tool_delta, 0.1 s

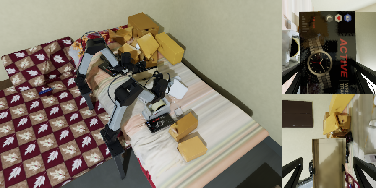R 108 875 878, -8 12 99, 3 99 -12, 98. L 23 886 925, 78 2 -62, 3 -100 0, 96. Camera 1150, 0 77 64, 100 0 0

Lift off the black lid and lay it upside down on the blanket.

R497499511500500500500 L500500500500500501497
